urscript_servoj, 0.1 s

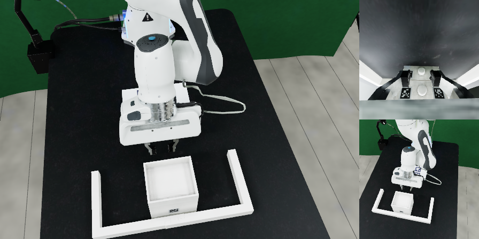R joints -20 31 22 -150 27 207 14, 469 -26 67, 41 -3 -91, 2 100 -2, 35. Camera 853 -56 776, -54 11 -83, 19 98 0
servoj([-0.3451, 0.5413, 0.3842, -2.6141, 0.4762, 3.6173, 0.2475])
rq_move(142)

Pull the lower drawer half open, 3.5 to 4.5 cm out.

servoj([-0.3855, 0.6175, 0.4105, -2.5900, 0.4174, 3.6858, 0.2798])
rq_move(139)
